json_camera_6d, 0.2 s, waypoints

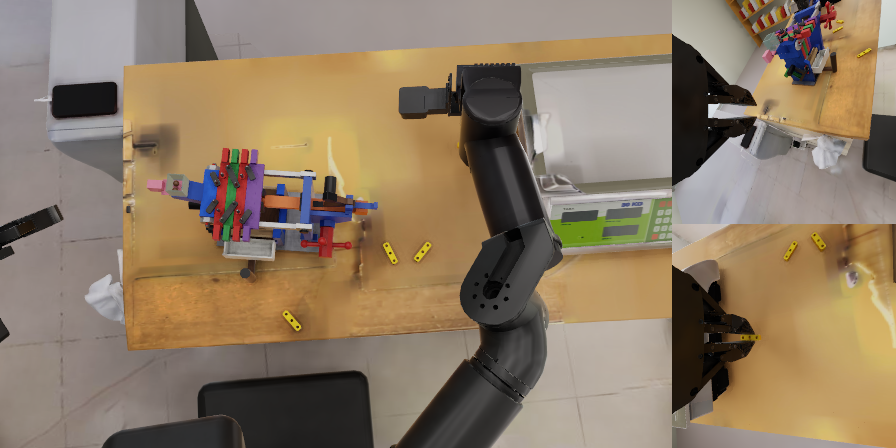R 256 -152 1106, 17 22 96, 7 -97 21, 12. L -452 -12 917, 28 -32 90, -90 25 36, 21. Camera 1113, 0 -21 -98
{"right": {"position": [0.256, -0.152, 1.106], "rotation": [-0.984, -0.032, 0.177, 0.070, -0.974, 0.214], "gripper": 0.012}, "left": {"position": [-0.452, -0.012, 0.917], "rotation": [0.343, 0.913, 0.220, -0.897, 0.249, 0.364], "gripper": 0.021}}

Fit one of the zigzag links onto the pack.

{"right": {"position": [0.220, -0.152, 1.066], "rotation": [-0.984, 0.110, 0.138, -0.079, -0.973, 0.215], "gripper": 0.000}, "left": {"position": [-0.451, -0.012, 0.917], "rotation": [0.343, 0.913, 0.220, -0.897, 0.249, 0.364], "gripper": 0.021}}
